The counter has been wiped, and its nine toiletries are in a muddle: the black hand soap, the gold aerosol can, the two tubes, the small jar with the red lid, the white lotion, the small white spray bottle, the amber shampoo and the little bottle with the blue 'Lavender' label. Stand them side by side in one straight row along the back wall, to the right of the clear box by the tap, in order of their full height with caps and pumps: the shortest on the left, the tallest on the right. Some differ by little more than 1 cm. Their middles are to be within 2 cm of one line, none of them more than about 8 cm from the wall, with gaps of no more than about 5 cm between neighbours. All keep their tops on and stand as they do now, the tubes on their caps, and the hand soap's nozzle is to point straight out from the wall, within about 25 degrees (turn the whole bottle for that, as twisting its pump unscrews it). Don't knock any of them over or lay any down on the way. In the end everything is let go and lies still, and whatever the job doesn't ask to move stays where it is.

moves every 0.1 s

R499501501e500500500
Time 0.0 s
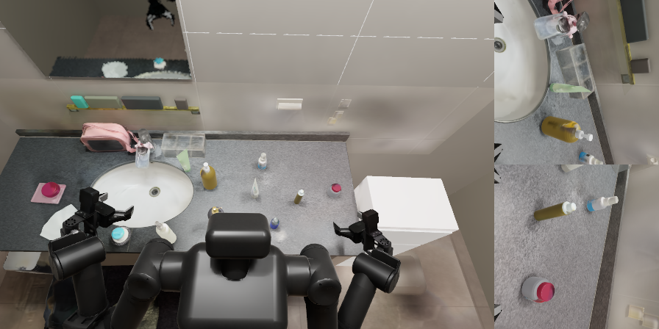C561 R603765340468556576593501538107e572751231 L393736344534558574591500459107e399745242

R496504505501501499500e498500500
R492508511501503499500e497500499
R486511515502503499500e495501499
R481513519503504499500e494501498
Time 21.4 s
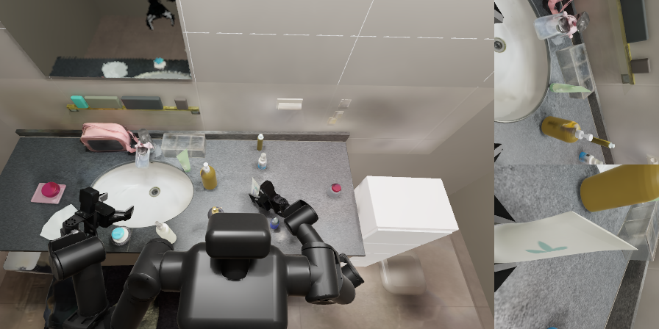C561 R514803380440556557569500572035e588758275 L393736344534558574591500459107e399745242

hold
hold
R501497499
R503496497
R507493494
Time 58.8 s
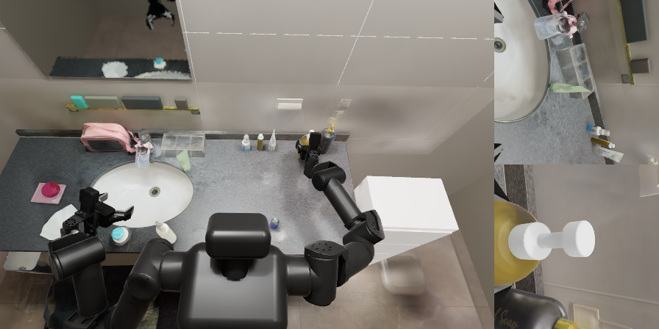C561 R580776436509547588599500489070e604735308 L393736344534558574591500459107e399745242

R501507509
R500506512
R500504513
R501504512
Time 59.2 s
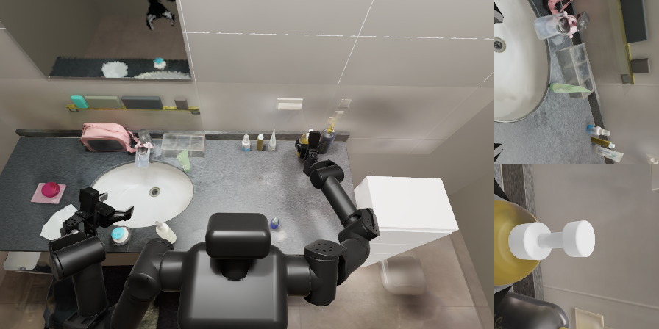C561 R580780440509547588599500489070e600736312 L393736344534558574591500459107e399745242

R501505512
R501505513
R500505513
R501504512
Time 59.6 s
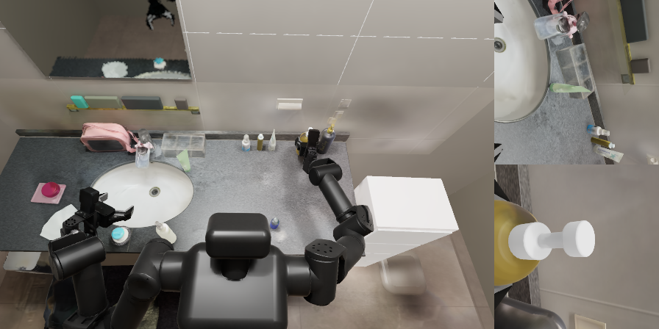C561 R581783445509547588599500489070e596736316 L393736344534558574591500459107e399745242

R501505512
R501505513
R500506513
R500506510
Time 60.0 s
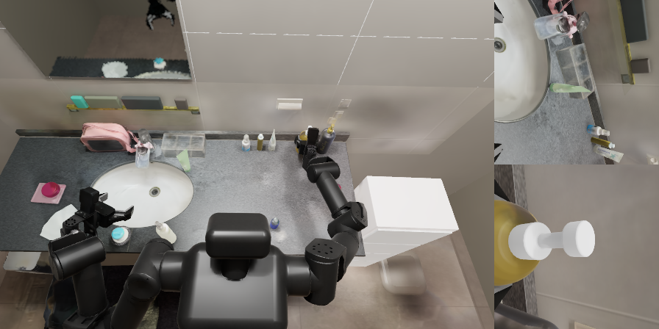C561 R581786449509547588599500489070e592736319 L393736344534558574591500459107e399745242

R500506507
R500504505
R500502504
R500501502500500500508
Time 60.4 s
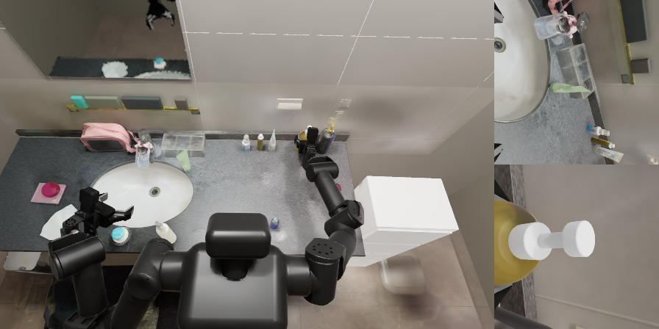C561 R582787451510547588599500489070e590736321 L393736344534558574591500459107e399745242

hold
R499501500500499500515
R499501500500499500515
R500499496499500500511
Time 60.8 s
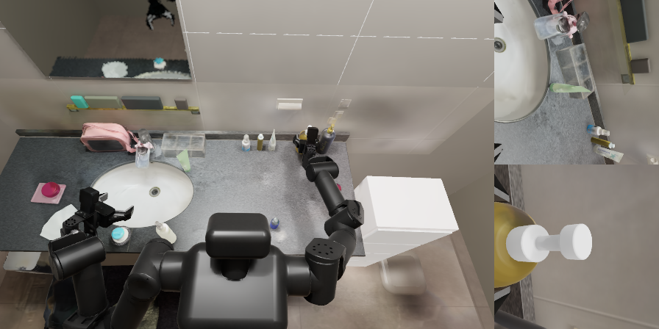C561 R581787451509546588599500490083e590736321 L393736344534558574591500459107e399745242

R500498492
R498493486
R497490479
R496484472
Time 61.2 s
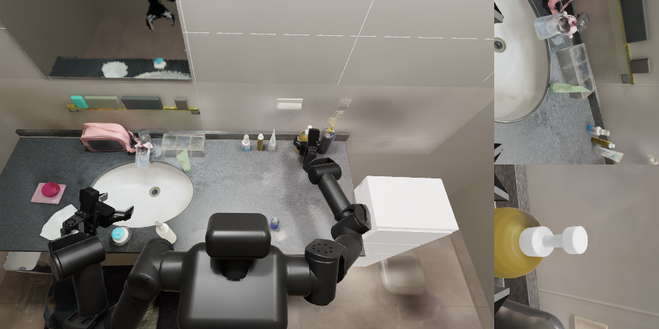C561 R581783446510547588599500489084e595736317 L393736344534558574591500459107e399745242

R495481467
R495483469
R495486472
R497491480500499500478
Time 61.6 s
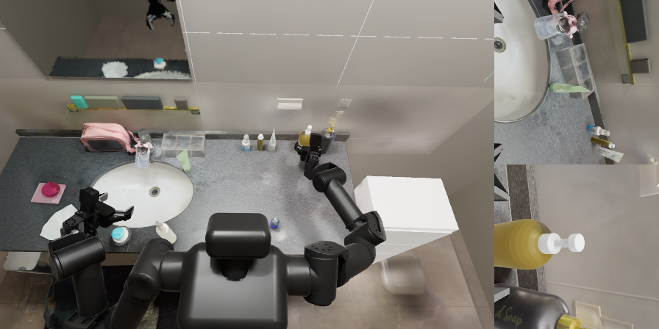C561 R580776434510547588599500489084e605734307 L393736344534558574591500459107e399745242

R498495487500499500478
R498499493500500500484
R498501497
R498502499
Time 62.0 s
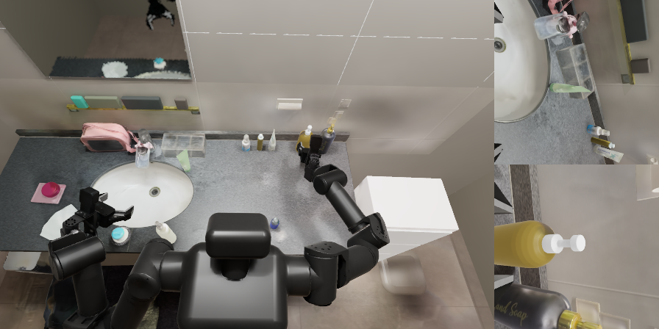C561 R580774431510546588599500489063e606735305 L393736344534558574591500459107e399745242

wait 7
R471506496498493501500e496503502
R396520480496475501500e483514508
R306528445495453502500e466526514
R361518454496467502500e475518510
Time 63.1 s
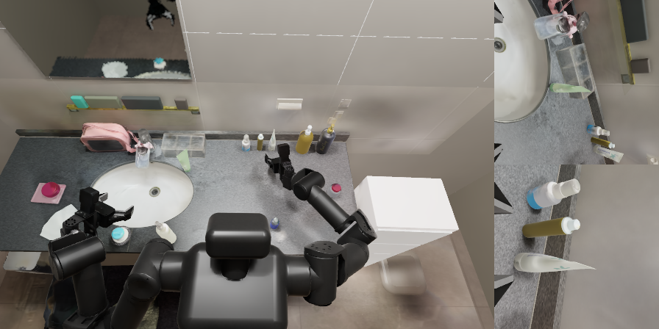C561 R532782419474551582596502529063e598740308 L393736344534558574591500459107e399745242

R343506421497460503500e467520511
R393500442499470501500e476513508
R345491386498455504500e460519511
R404492422501470500500e473511508
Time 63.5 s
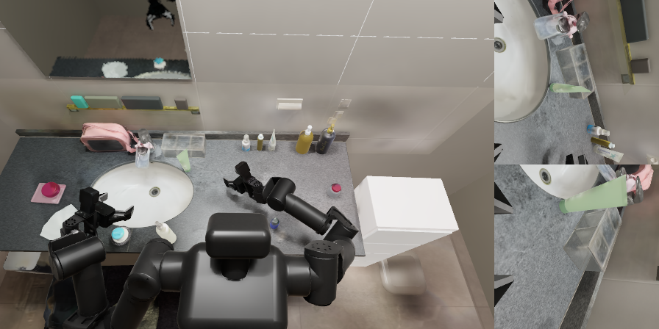C561 R486783393441552561573503568063e588746311 L393736344534558574591500459107e399745242

R377476372501458504500e459515509
R428483417503472501500e474509506
R420469382503465504500e464511505
R434469373506463502500e462509505
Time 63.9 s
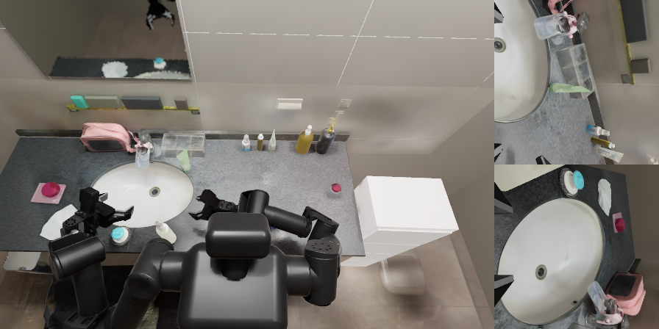C561 R444773343415548521525502597063e574751314 L393736344534558574591500459107e399745242

R456474410502475504500e474506503
R485489459502489501500e488502502
R495496483502495500500e494500501
R497496490500497500500
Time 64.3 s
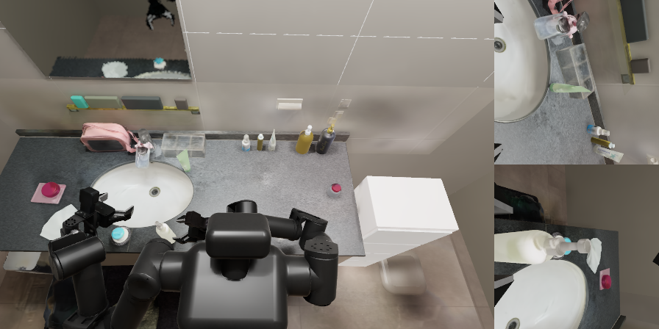C561 R435767324411545506507500600063e566753315 L393736344534558574591500459107e399745242

hold
hold
hold
hold
R496503501
